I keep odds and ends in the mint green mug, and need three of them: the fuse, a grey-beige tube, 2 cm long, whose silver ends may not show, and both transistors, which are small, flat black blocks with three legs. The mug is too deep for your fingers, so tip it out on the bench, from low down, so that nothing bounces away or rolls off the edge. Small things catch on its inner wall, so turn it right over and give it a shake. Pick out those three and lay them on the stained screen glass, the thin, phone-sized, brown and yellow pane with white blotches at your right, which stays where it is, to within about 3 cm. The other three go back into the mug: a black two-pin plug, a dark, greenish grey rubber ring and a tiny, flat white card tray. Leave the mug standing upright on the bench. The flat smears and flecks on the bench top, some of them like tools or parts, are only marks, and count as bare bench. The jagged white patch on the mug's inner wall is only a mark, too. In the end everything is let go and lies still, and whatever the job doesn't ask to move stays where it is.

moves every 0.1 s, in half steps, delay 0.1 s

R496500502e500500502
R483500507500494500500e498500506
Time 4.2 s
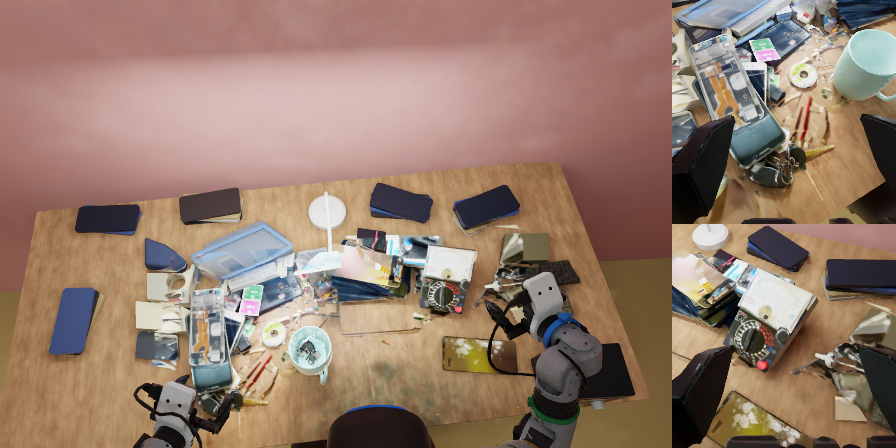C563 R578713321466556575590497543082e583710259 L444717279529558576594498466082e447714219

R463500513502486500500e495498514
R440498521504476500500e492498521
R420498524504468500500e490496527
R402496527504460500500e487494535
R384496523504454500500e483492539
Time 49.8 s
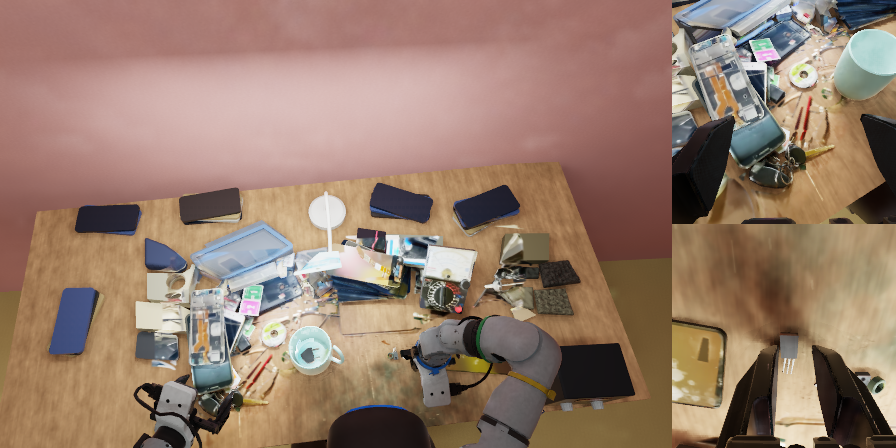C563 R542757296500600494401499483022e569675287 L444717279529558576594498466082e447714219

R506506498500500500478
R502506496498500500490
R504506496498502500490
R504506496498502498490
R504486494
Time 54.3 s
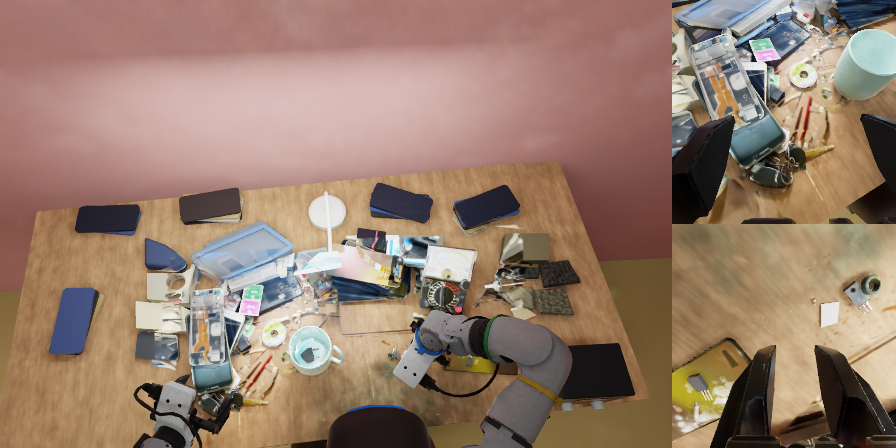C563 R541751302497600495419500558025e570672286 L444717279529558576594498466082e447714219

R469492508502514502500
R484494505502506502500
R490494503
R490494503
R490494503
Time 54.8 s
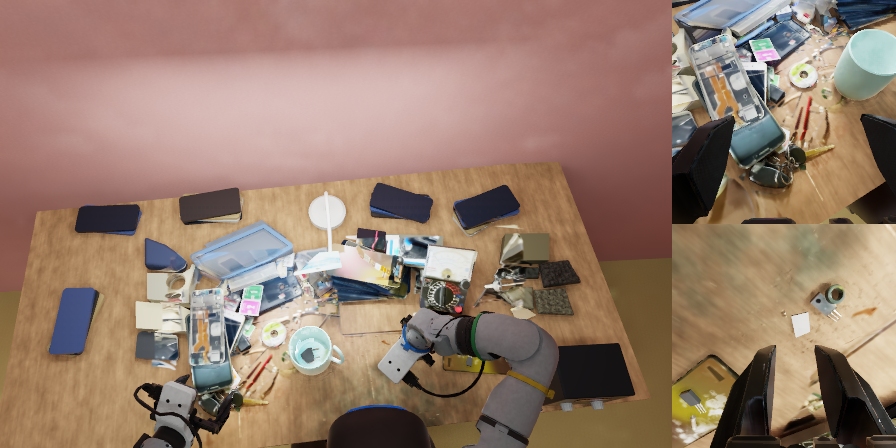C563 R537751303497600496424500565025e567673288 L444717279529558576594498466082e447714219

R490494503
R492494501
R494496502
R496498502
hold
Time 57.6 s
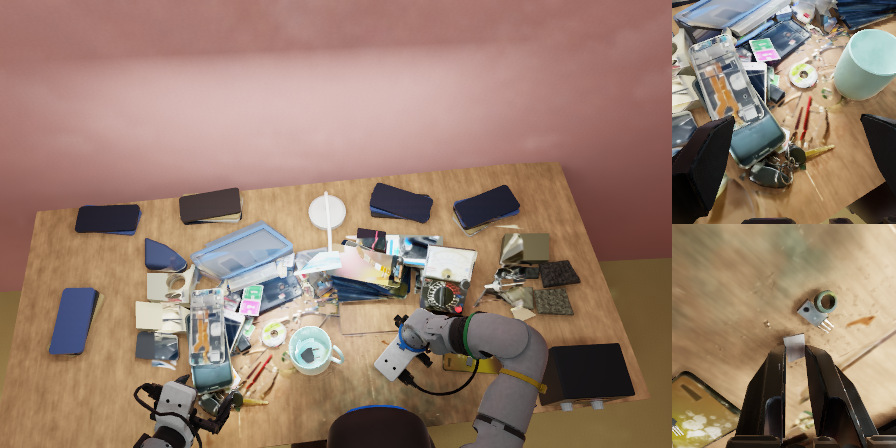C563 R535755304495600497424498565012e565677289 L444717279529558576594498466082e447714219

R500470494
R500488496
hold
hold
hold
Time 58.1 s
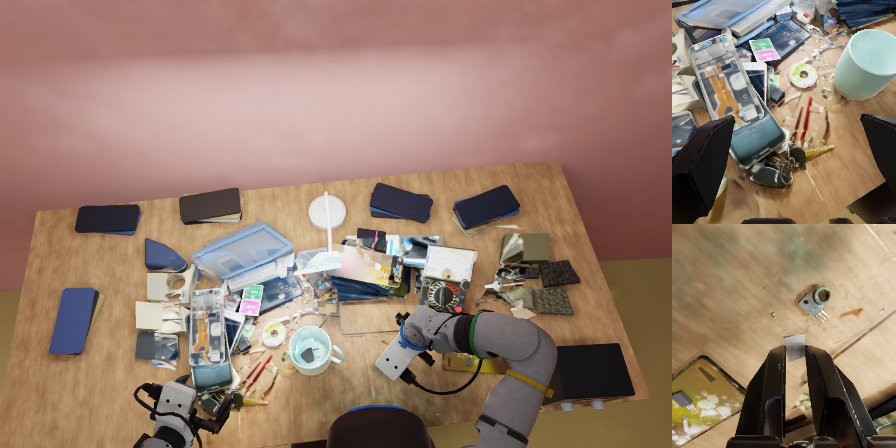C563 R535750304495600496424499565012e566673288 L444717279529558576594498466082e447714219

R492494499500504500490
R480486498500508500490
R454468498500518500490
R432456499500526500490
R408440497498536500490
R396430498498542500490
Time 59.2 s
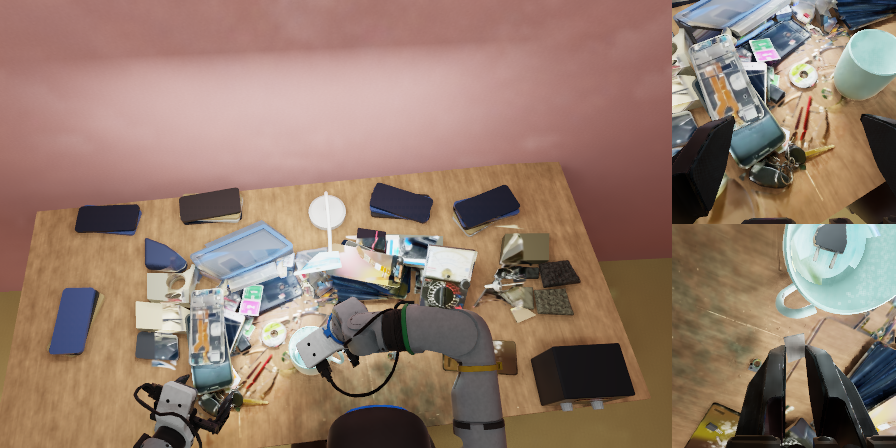C563 R501732302494600497449500586012e540668291 L444717279529558576594498466082e447714219

R423514514502512504490
R451544516502508504490
R471564518504506502490
R491572517506504500490
R499570518508502499490
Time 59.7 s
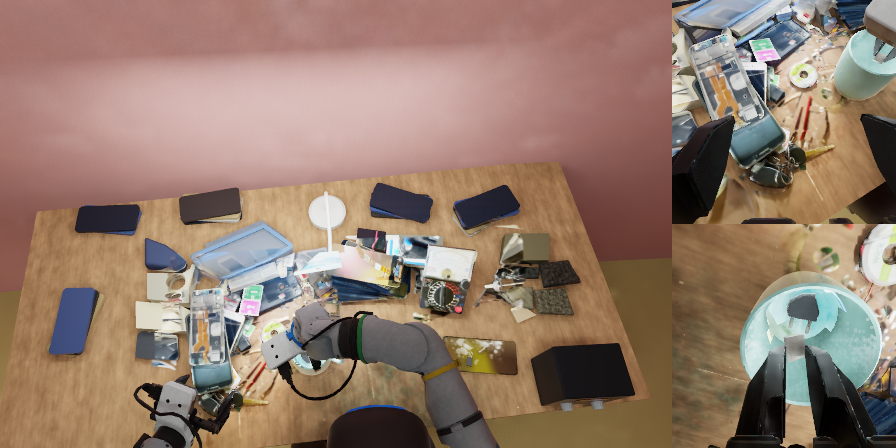C563 R487740300492600494453502588012e526676288 L444717279529558576594498466082e447714219

R505552518508502499490
R503536516506500498490
R505518516506500498514
R505510512504500498513
R505504510504500498511
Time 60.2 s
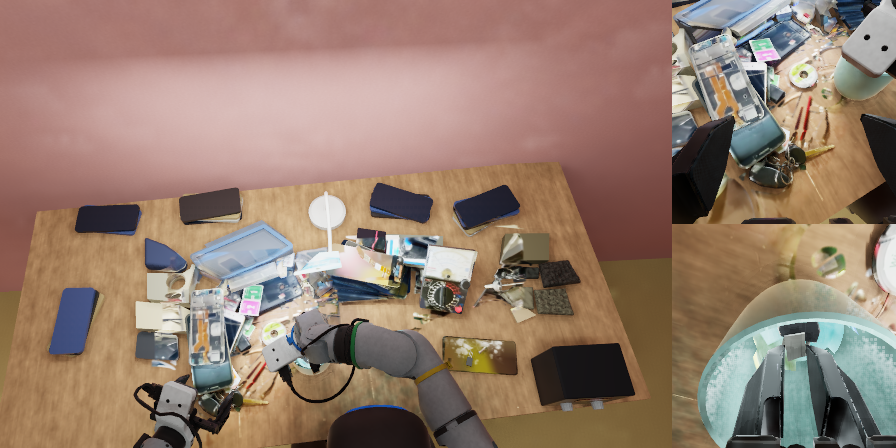C563 R486749301492600495454501589018e524683287 L444717279529558576594498466082e447714219

R505504508
R505504508
R506504506
R504502506
R502488504
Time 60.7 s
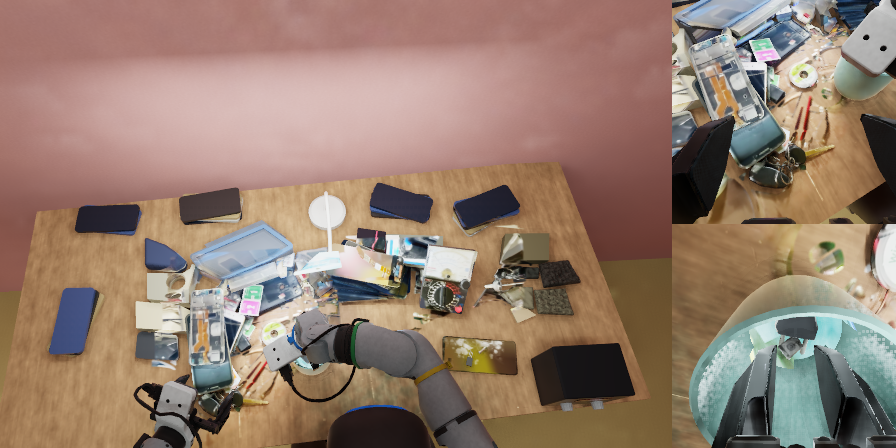C563 R487749302493600497454500589024e524682287 L444717279529558576594498466082e447714219

R502474502
R502440500
R502416494498502502500
R527414490496508502500
R549426484494514500500
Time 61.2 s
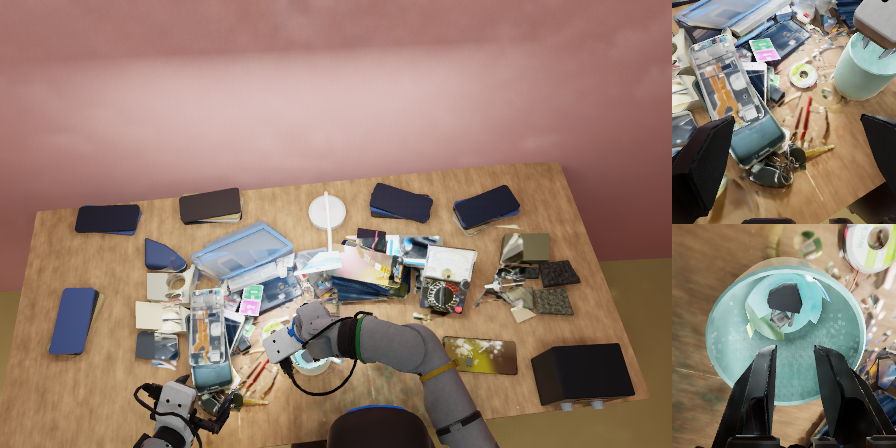C563 R488738304493600500455497589024e527676288 L444717279529558576594498466082e447714219

R584466482494522500500
R602500482496526500500
R616542481496530500500
R614562481498528498500
R601570486500526500500
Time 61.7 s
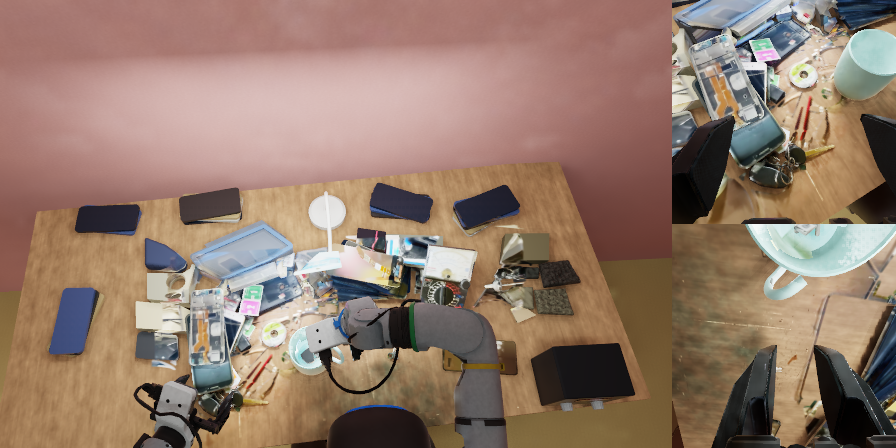C563 R511737304494600499476500597024e546673292 L444717279529558576594498466082e447714219

R589568491502522500500
R559550492502514502500e549524490
R536534497502508502500e529510492
R512514495
R502506494
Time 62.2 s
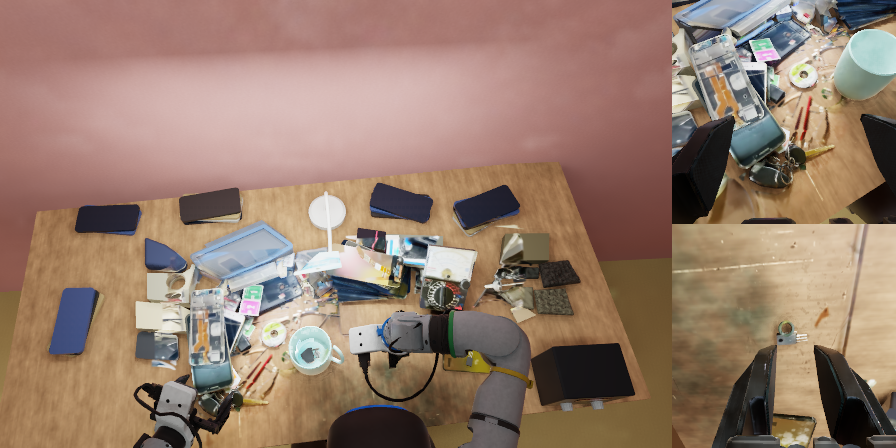C563 R528749303495600501491498600024e560680291 L444717279529558576594498466082e447714219

R496500494
R496500494
R496498494
R496498494
R496498496
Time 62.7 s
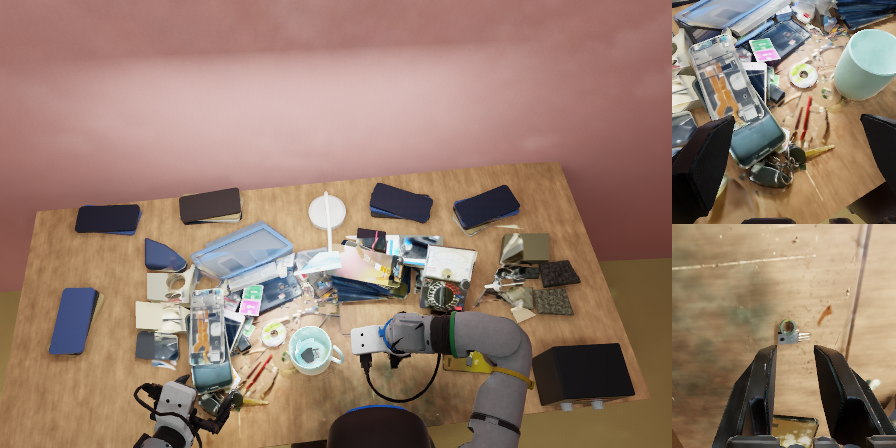C563 R529750303495600501491498600024e561681291 L444717279529558576594498466082e447714219

hold
hold
hold
hold
hold
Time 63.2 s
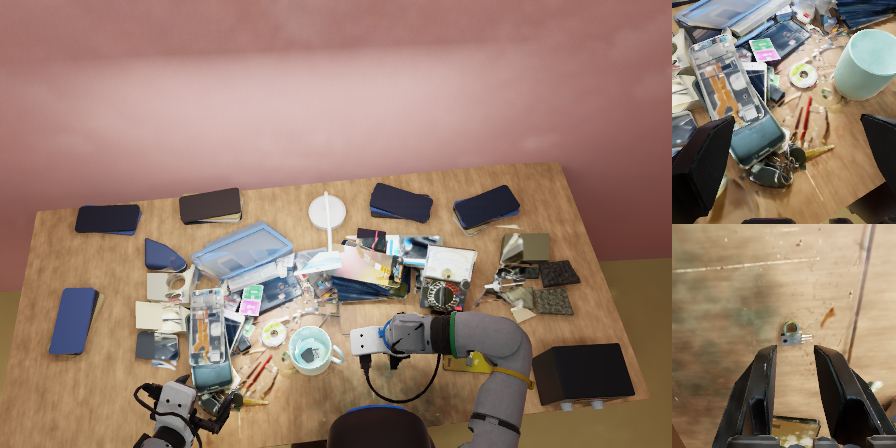C563 R528750302494600501491499600024e561681291 L444717279529558576594498466082e447714219

hold
R498516498
R498532498
R498538498
R500536504
R502526504
R502518504
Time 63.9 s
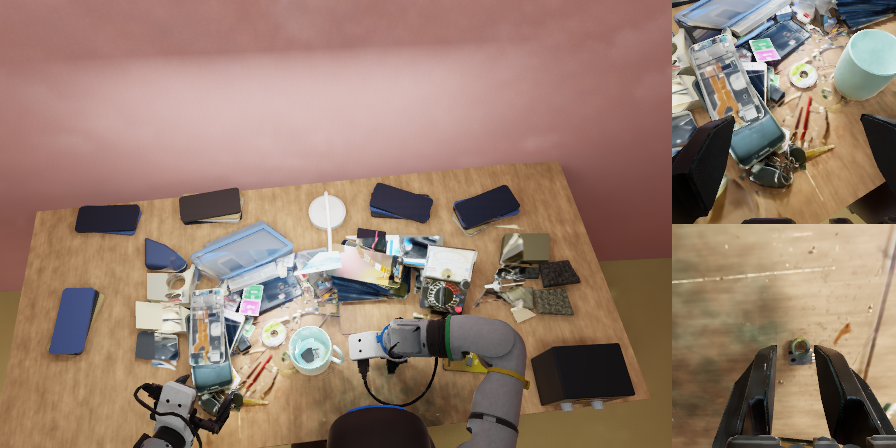C563 R527756301493600499491500600024e560685291 L444717279529558576594498466082e447714219

R504514504
R502514502
R502510502500498498475
R502506502500498498475
R504506500500500498488
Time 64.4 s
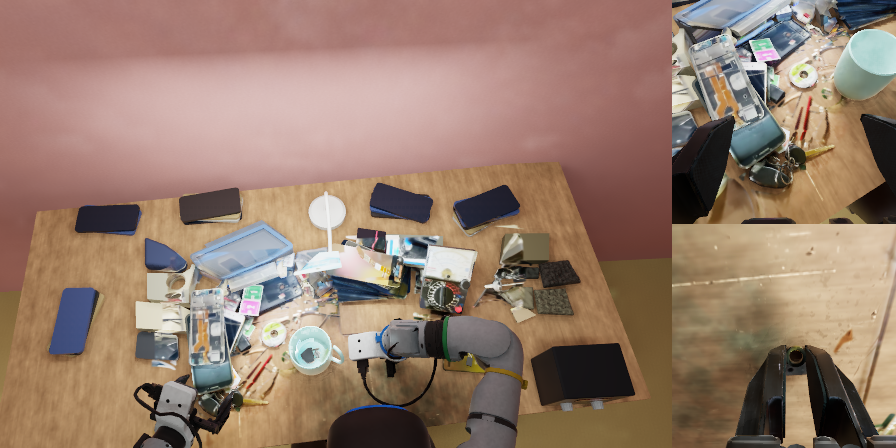C563 R527758301493600499491500600012e559686291 L444717279529558576594498466082e447714219

R504506500502500498489
R504504500502498498489
R502486500
R504470500
R502454498
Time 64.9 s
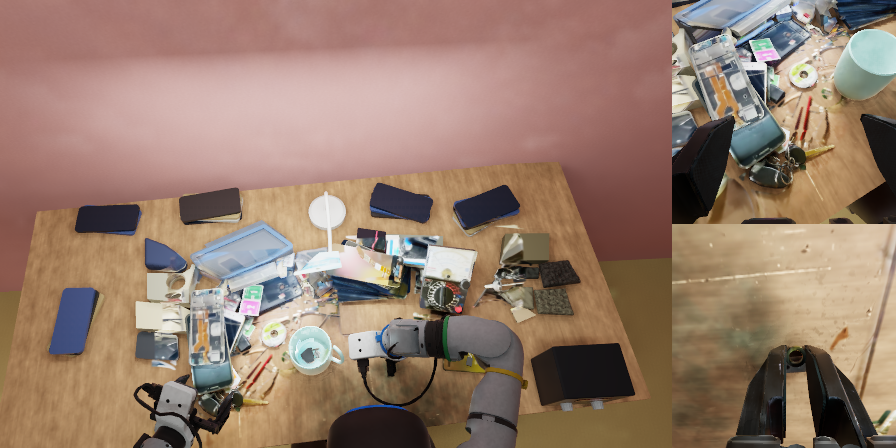C563 R528757302494600501491498600012e559686291 L444717279529558576594498466082e447714219

R498450498
R498468496
R498486496
R500498498
R500498500
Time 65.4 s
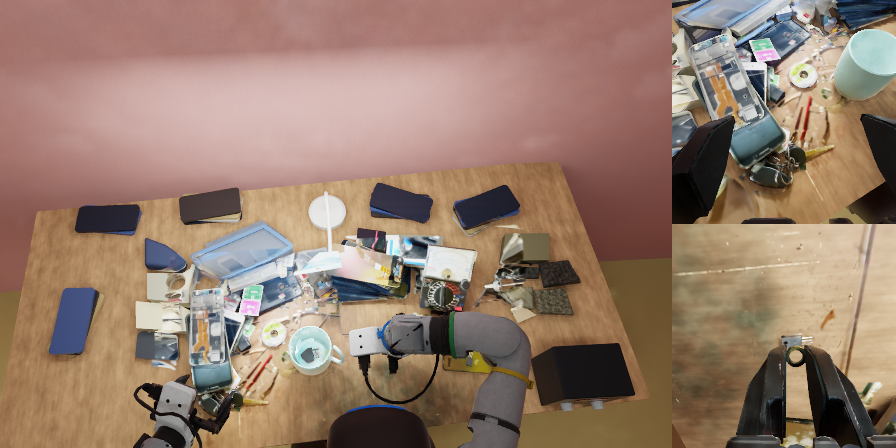C563 R528750302494600501491498600012e560681291 L444717279529558576594498466082e447714219

hold
hold
R492492501500492500490
R484486501500484500490
R466472501500464500490
R454460500500448500490
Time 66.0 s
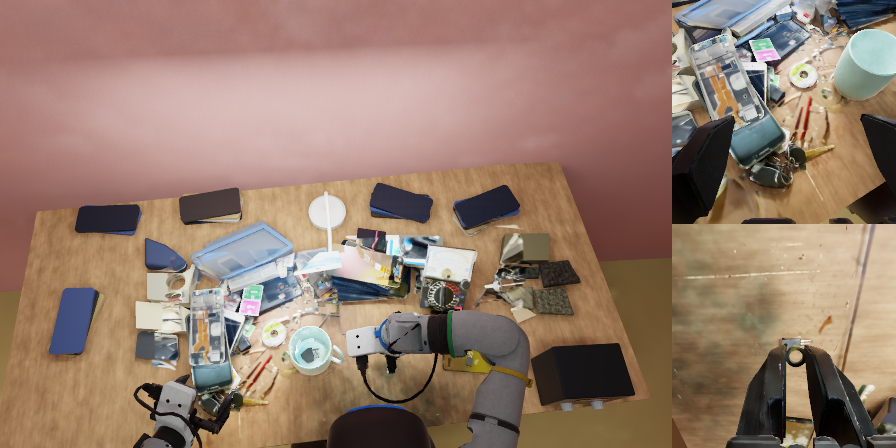C563 R525747302494600500485499599012e559678291 L444717279529558576594498466082e447714219

R438446501500430500490
R432442499498422500490
R424444500498422500490
R423448504500428500490
R413460507500446500490
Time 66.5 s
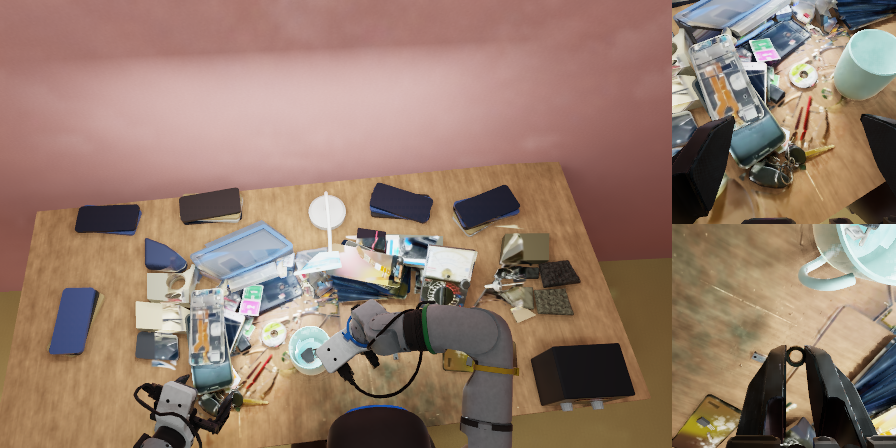C563 R509734301493600495436499577012e548668291 L444717279529558576594498466082e447714219

R407470509500462500490
R409494511502482502490
R417510516504496502490
R441540515
R463562517
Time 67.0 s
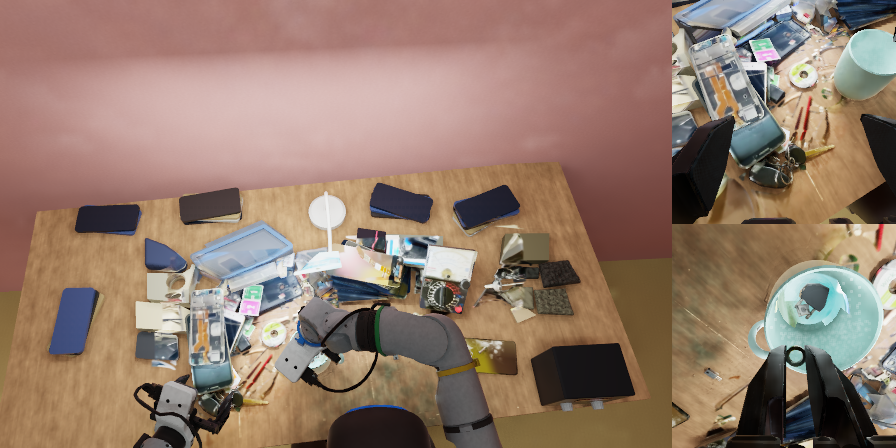C563 R489733300495600493420501559012e531670289 L444717279529558576594498466082e447714219

R486574519
R498576520
R505556518
R505540514
R503520512504500500514
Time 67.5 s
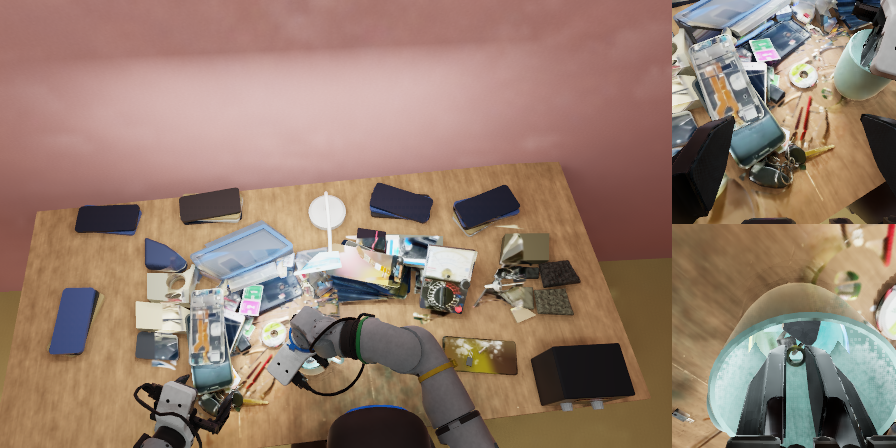C563 R485747301494600492421500561012e526681288 L444717279529558576594498466082e447714219

R503512508502500498511
R503504508502500498508
R506504506
R506504506
R506504506
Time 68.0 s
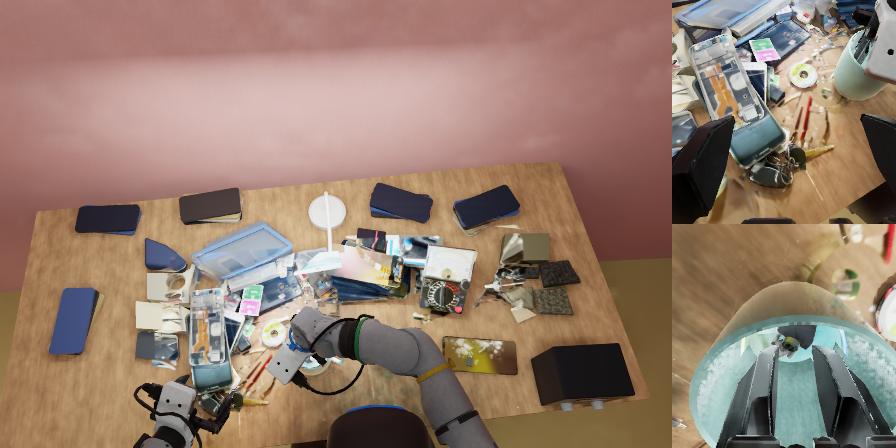C563 R485748302494600493421499561022e525682288 L444717279529558576594498466082e447714219

R506492504
R504480502
R502452498
R498430498
R515420493498490502500
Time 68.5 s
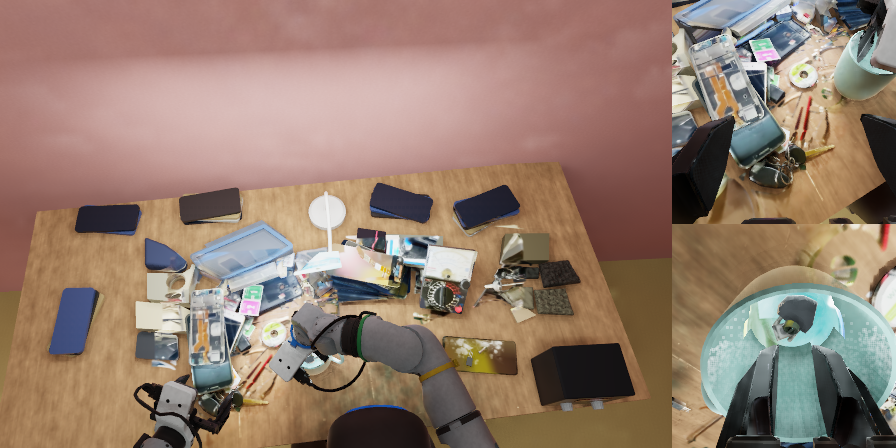C563 R486744303495600495420499560022e527679288 L444717279529558576594498466082e447714219

R531422490498480502500
R561448487496462502500
R580474482496448500500
R599512486498436500500
R609540486500430498500
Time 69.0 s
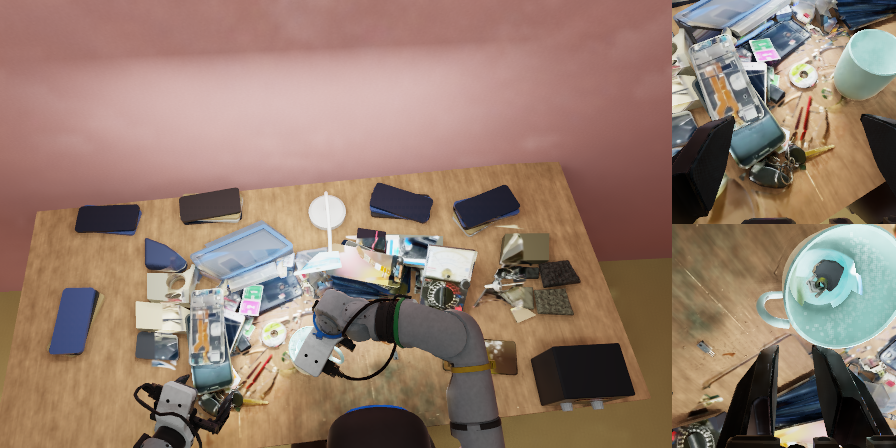C563 R499731304495600494410499543022e540668291 L444717279529558576594498466082e447714219

R609562486500428498500
R605572486500430498500
R593570489500438498500
R583564492500446500500
R559546494500460500500
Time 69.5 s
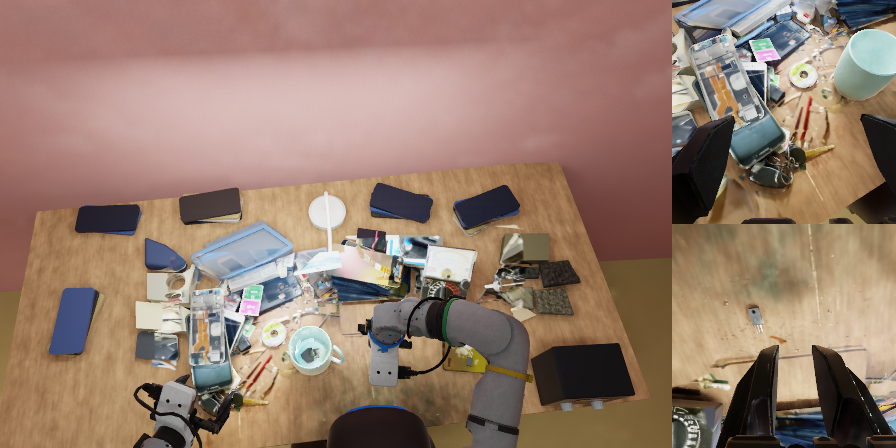C563 R522744303499600493400499498022e557671291 L444717279529558576594498466082e447714219

R542530497500474500500
R520514498500486500500
R508506499
hold
hold
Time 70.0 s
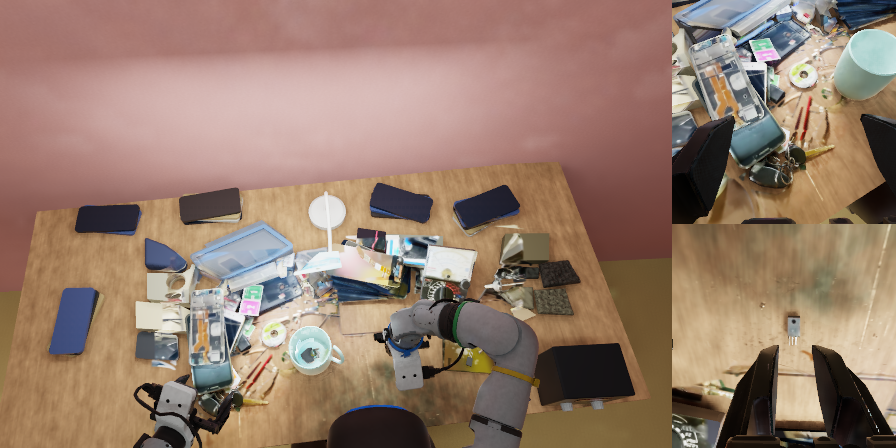C563 R529749302500600494401499483022e560674291 L444717279529558576594498466082e447714219

R500502496
R498502496
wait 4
R498516500500502500500
R498532500500504498500
R498538502
R501532508
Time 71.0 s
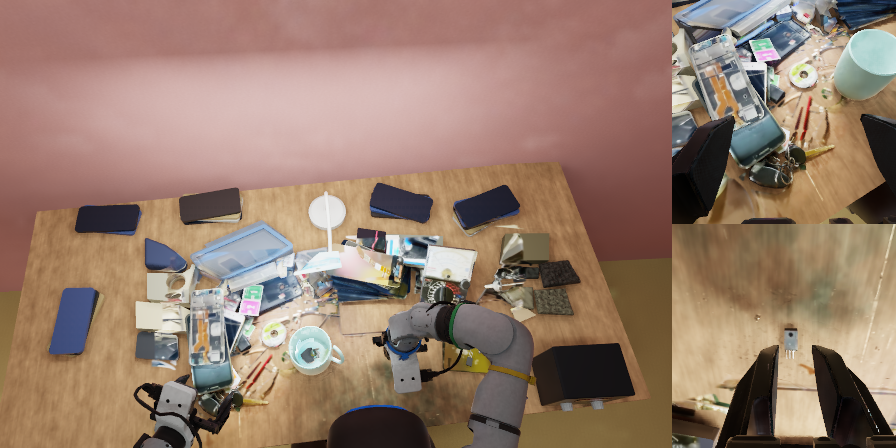C563 R528753301500600492401499483022e559676291 L444717279529558576594498466082e447714219

R502522506
R502514506
R502510504
R502510504
R502506504502500500478
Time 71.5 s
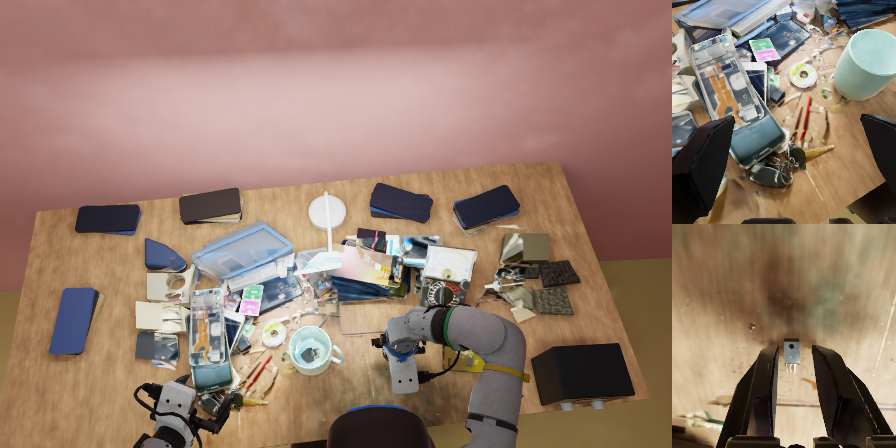C563 R528758301501600493401499484022e558679292 L444717279529558576594498466082e447714219

R502504502502500500478
R500504500500500500490
R500504500500500500492
R502504500500500500492
R502504500500502500491
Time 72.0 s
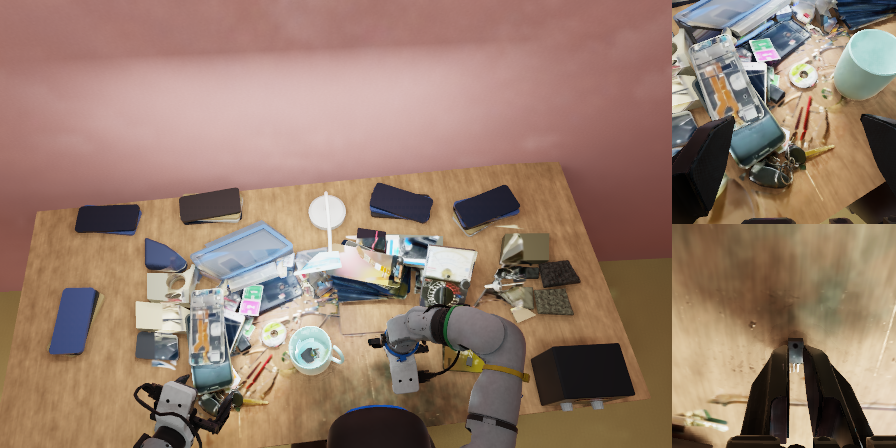C563 R528758301501600493401500484009e558679292 L444717279529558576594498466082e447714219

R500486500
R502468500
R500452498
R496448496
R494466496
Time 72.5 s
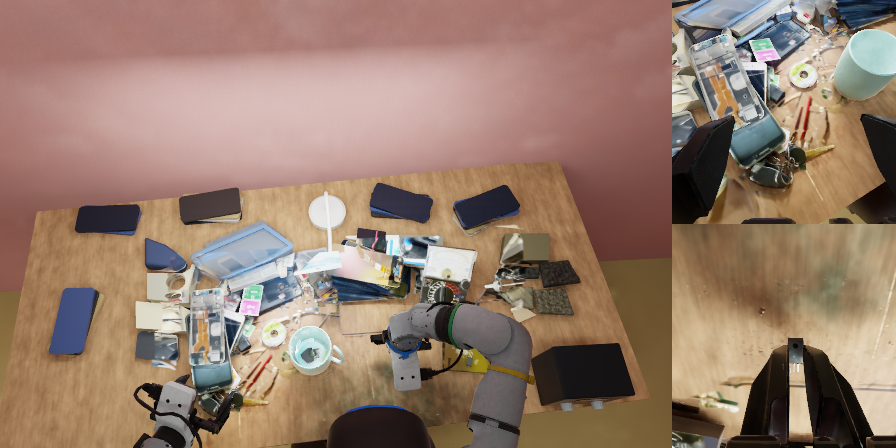C563 R529753302501600495401500485009e559676291 L444717279529558576594498466082e447714219

R494484498
R494494500
R496494502
R496494502
R496494502
R496496502
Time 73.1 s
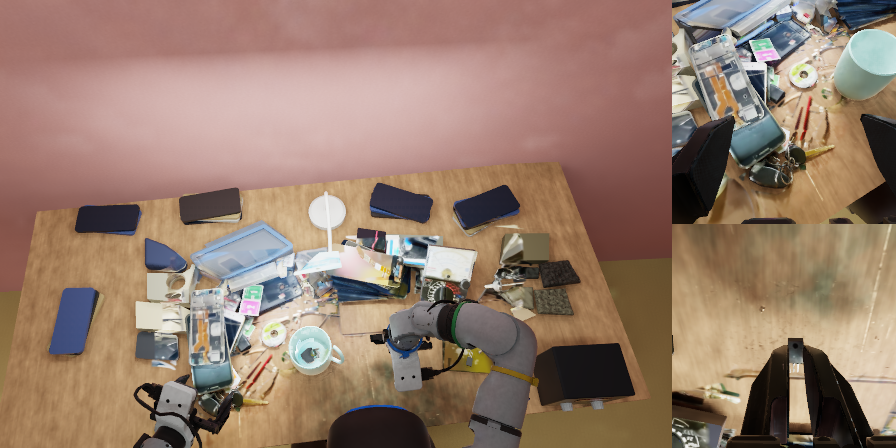C563 R529750302501600493401500484009e560673291 L444717279529558576594498466082e447714219

hold
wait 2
R514498501
R528500502
R560502503
R588504503
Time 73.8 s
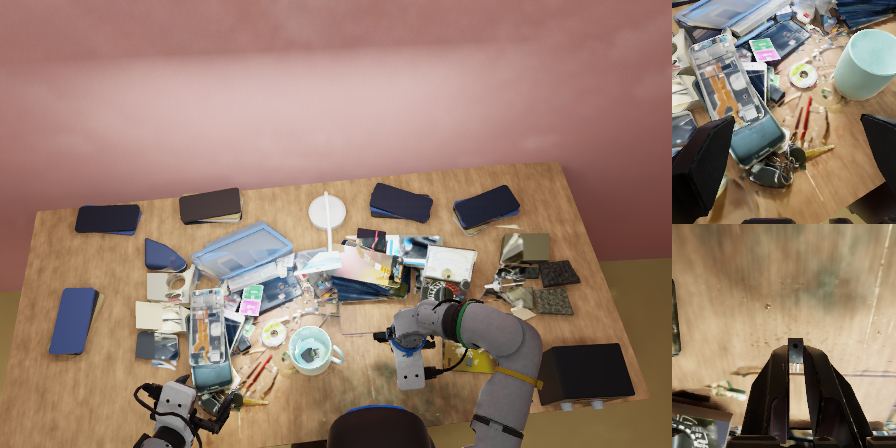C563 R531749302499600494401498486009e563673289 L444717279529558576594498466082e447714219

R618506499
R633510496496494498491
R623520495496494498492
R607528494496494496491
R573536496498496496492
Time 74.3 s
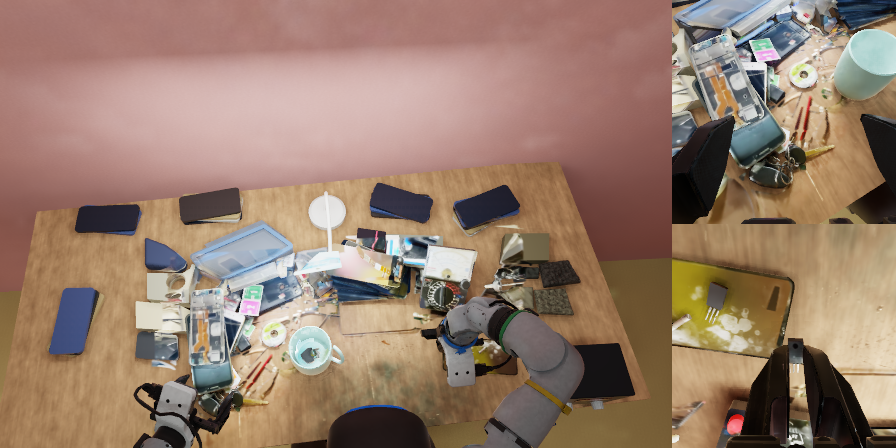C563 R555750304498600494401497486009e574671283 L444717279529558576594498466082e447714219

R550538498
R528532496
R516526497
R510516497
R510510495
